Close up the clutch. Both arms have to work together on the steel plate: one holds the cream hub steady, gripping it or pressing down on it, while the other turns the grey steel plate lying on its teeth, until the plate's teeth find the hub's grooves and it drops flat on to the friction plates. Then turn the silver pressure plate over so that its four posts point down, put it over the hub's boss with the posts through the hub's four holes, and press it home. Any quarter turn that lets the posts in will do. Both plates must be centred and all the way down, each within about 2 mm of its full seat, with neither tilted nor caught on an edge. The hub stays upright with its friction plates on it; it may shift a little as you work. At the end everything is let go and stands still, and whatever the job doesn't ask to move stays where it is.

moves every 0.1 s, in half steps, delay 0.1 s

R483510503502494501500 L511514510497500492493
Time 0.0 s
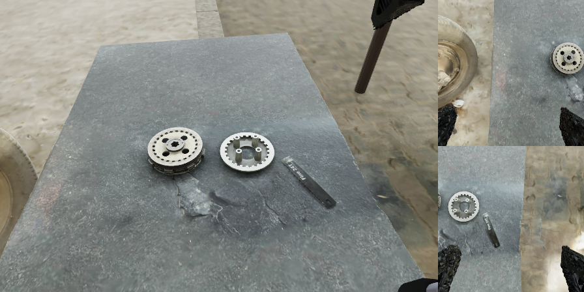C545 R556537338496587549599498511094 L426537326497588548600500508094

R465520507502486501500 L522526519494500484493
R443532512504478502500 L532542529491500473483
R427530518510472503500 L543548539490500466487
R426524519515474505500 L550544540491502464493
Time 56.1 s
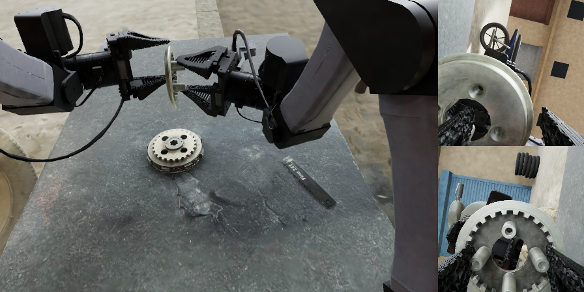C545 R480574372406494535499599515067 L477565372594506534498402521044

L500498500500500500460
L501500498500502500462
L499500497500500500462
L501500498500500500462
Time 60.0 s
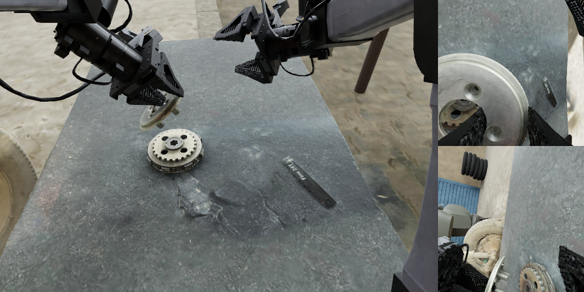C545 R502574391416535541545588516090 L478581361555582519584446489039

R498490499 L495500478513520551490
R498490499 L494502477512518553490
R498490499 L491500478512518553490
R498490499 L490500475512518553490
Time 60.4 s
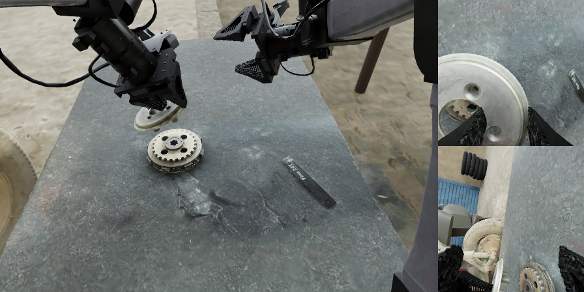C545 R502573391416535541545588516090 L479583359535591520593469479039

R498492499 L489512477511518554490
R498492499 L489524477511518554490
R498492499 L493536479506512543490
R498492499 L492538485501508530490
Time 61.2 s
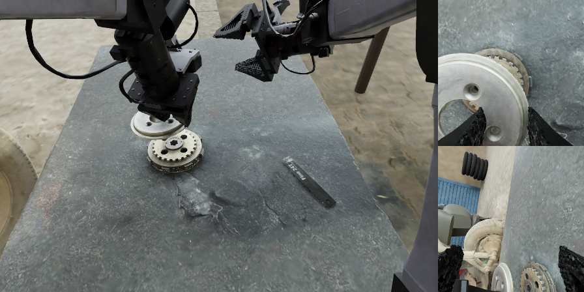C545 R502572391416535541545588516090 L479589356510596525595498469039

L506524501499504506490
L506530501499504506490
L505536498497504505490
L505534498496504507490
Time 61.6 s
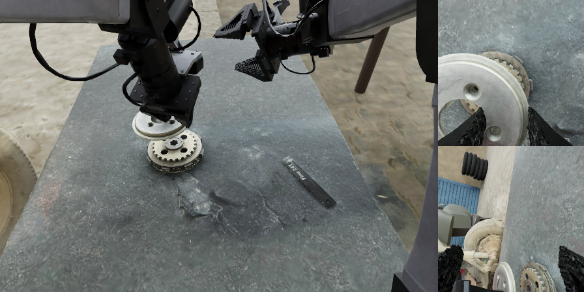C545 R502572391416535541545588516090 L479590356510596526595499468039

L505530498495504506490
L505526498495504506490
L504526497495502506490
L504526497495502506490
L504526497495504506490
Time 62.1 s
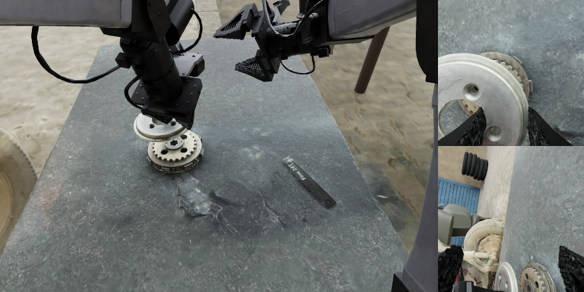C545 R502572391416535541545588516090 L480590356510596527595499468039

L501526498496502505490
L501520498
L498510499
hold
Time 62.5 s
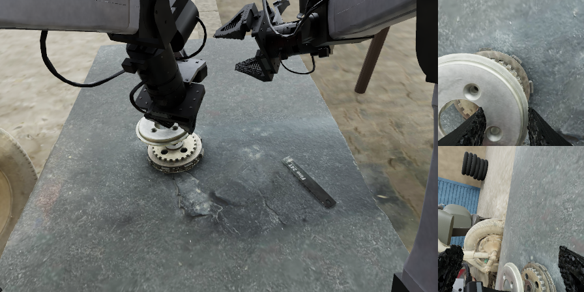C545 R502572391416535541545588516090 L480593356508596525595500468039

hold
hold
hold
hold
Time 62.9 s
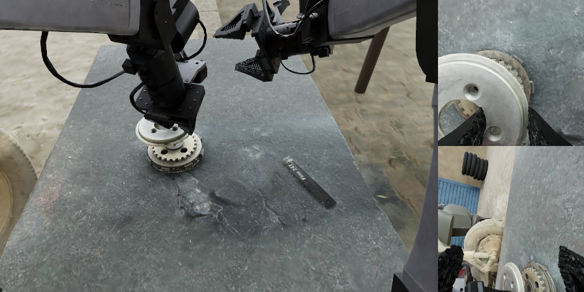C545 R502572391416535541545588516090 L480593356508597525595500467039

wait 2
L503504499500502500490
L507508499
L509514500500504500490
L511516501
L511516501
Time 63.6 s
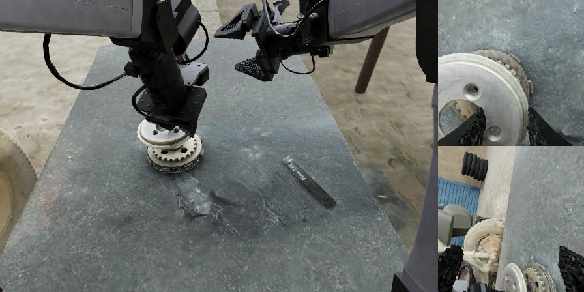C545 R502572391416535541545588516090 L481595356508597525594501466039

L511516501500504500490
L508510502
L505506503
hold
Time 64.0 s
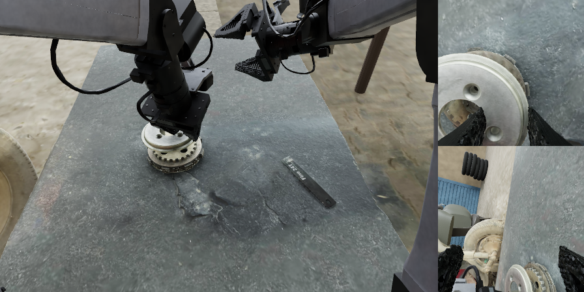C545 R502572391416535541545588516090 L482597356508597524593501464039

hold
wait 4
L502502501
L502506501
L504510502
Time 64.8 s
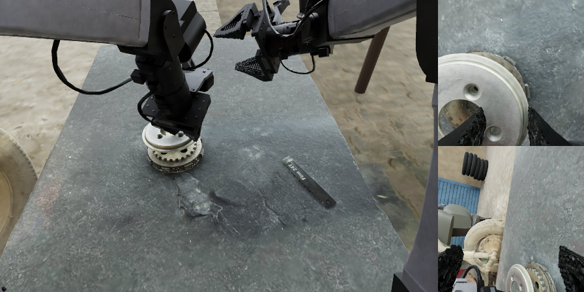C545 R502572391416535541544588516090 L482597356508597524593501464039

L504512500
L504514500
L503514499
L502512501
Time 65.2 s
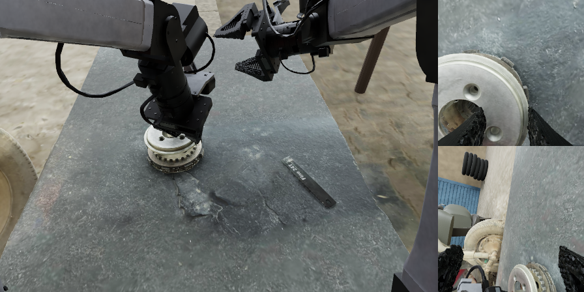C545 R502572391416535541544588516090 L483599356509597524593501464039

L500512500
L500508500
L500504500
hold
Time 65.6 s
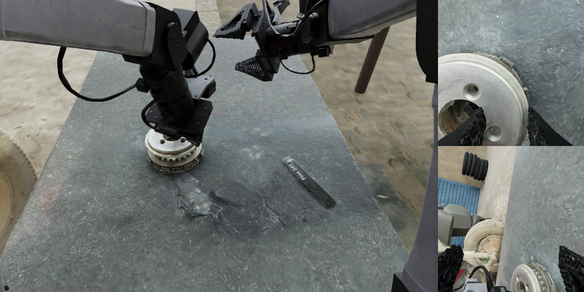C545 R502572391416535541544588516090 L483601356509597524593501464039

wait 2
L500504500
L500508500
L500512500
L498514499
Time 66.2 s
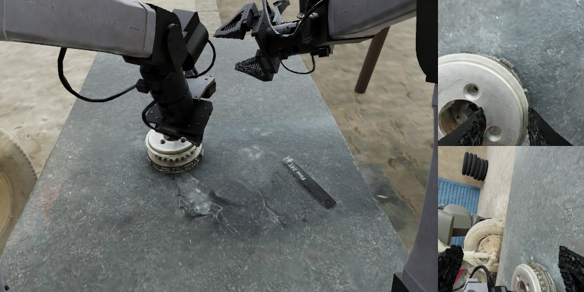C545 R502572391416535541544588516090 L483602356509597525593501464039

L500510500
L500504500
L499500502500498500514
L500500500500498500509
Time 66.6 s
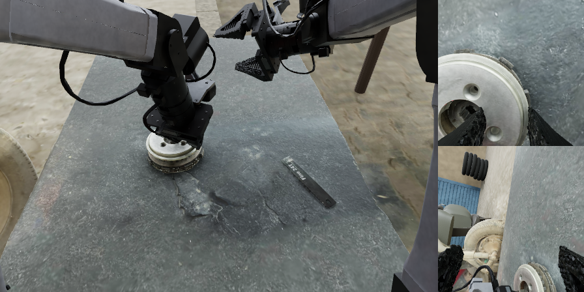C545 R502572391416535541544588516090 L483603356509597524593501464039

L500500500500498500509
hold
hold
hold
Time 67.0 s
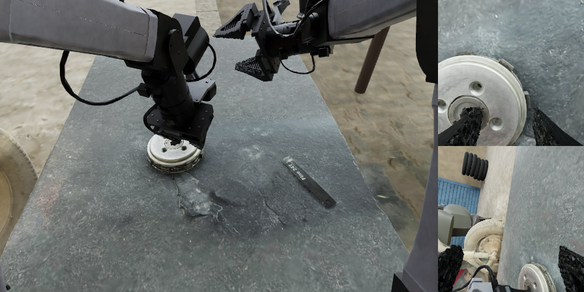C545 R502572391416535541544588516090 L483603356509596525593501464048

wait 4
L499494497
L499490497
L498484499
L496478498
L483472503
L473466509
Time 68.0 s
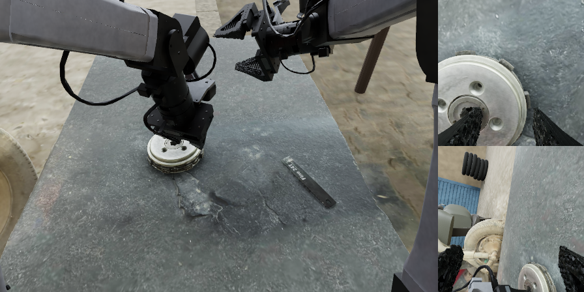C545 R502572391416535541544588516090 L483603356508597524593501464048

L461468516
L456472521
L463474517
L471480515
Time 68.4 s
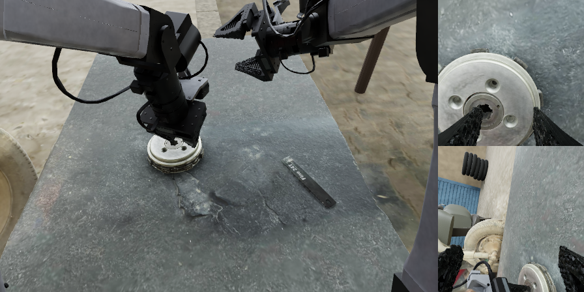C545 R502572391416535541544588516090 L478602358507597524594502466048

L480486513501506498500
L483486512502506496500
L486494511
L491500509
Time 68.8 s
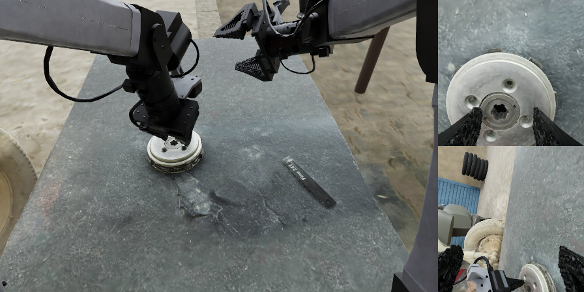C545 R502572391416535541544588516090 L476602358506597524594502466048

L496500507500504496500
L497504505500504496500
L497510505
L497512505
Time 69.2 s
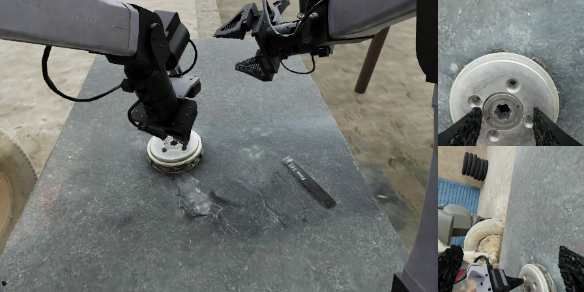C545 R502572391416535541544588516090 L476602359506597525594503466048

L496516503
L496514500
L496512500
L496510500
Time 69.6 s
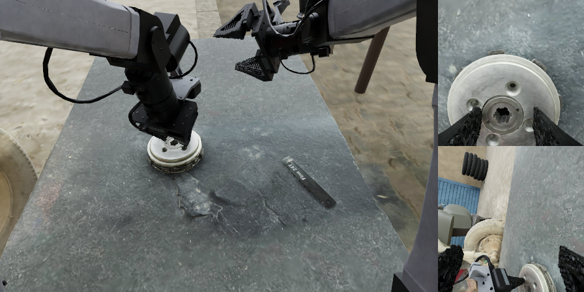C545 R502572391416535541544588516090 L476603359507597525594502466048

L494510499
L494510499
L494510499
L494510499
L495510497
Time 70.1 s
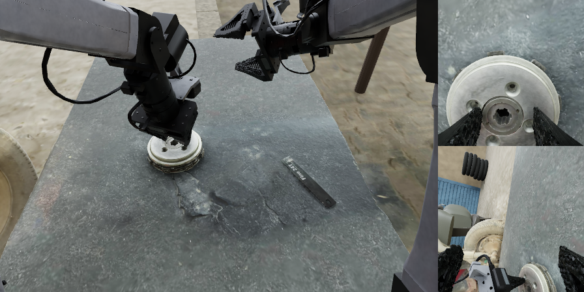C545 R502572391416535541544588516090 L476603359508596525594501465048

L495508497
L495508497
L495502496
L497496496
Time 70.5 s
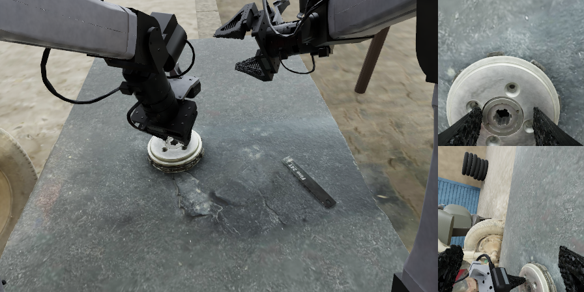C545 R502572391416535541544588516090 L476603359509596525593500464048

L497490496
L499484497
L500472496
L499462493
L494438481502500501512
L487418467505500498512
L479396447513500495525
L471382432519500494518
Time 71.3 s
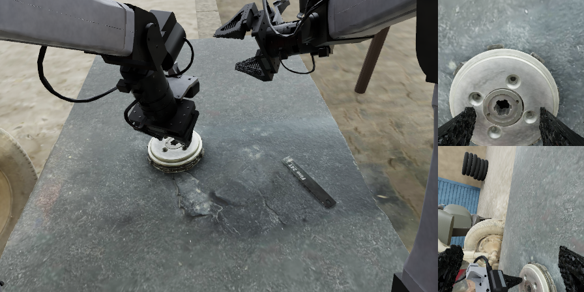C545 R502572391416535541544588516090 L475599356509596526593501464068

L467392431519500494521
L470410439517500493512
L479436452512500495512
L484452461507500495506
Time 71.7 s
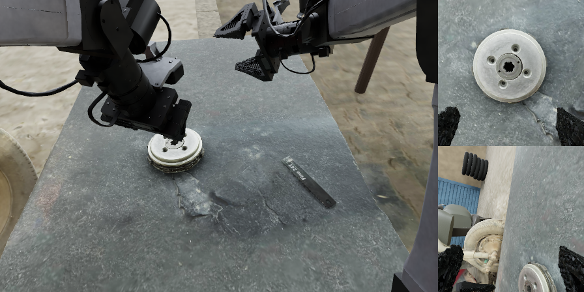C545 R502572391416535541544588516090 L470587347511593535594501465091

L493462474504502495500
L495468482
L498470486
L500470487
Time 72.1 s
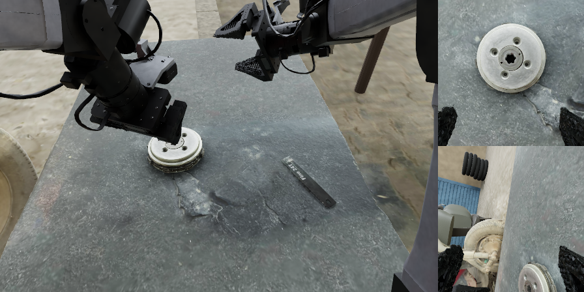C545 R502572391416535541544588516090 L469585346512593535594501465093

L498470486
L498470486
L498474490
L500482496
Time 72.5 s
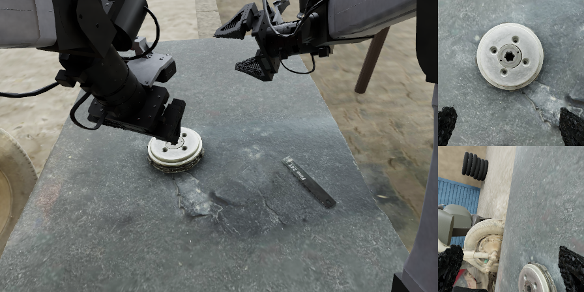C545 R502572391416535541544588516090 L469583344513592536594501465093

L501492498
hold
L502496505
L502494505
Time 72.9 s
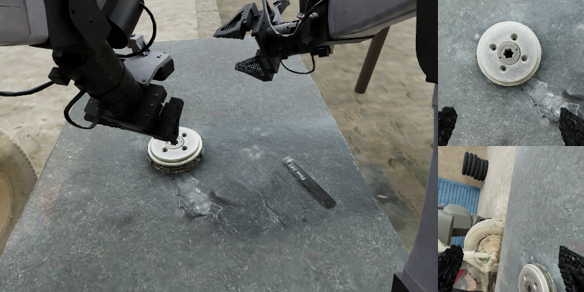C545 R502572391416535541544588517090 L469582343513593535593500464093

L501494507
L502494505
L502494505
L502494505
L502494505
L502496505
L500498504
hold
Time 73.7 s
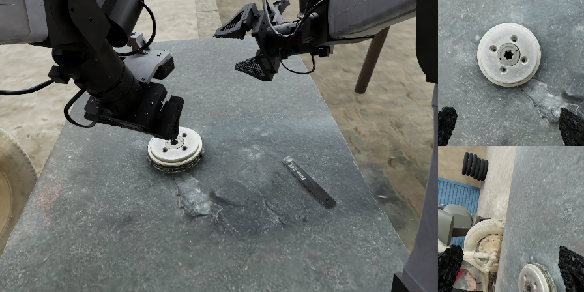C545 R502572391416535541544588517090 L469582344513592536593500464093

hold
hold
hold
hold
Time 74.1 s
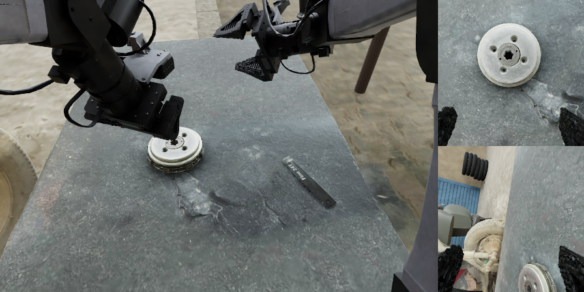C545 R502572391416535541544588517090 L469582344513592536593500464093

hold
hold
hold
hold
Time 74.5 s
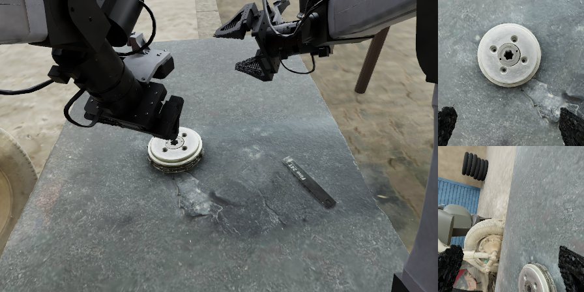C545 R502572391416535541544588517090 L469582344513592536593500464093

hold
hold
hold
hold
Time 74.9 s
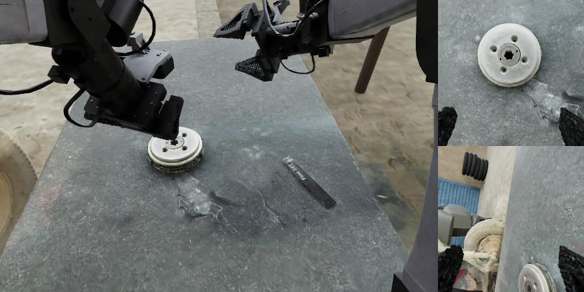C545 R502572391416535541544588517090 L469582344513592536593500464093

done
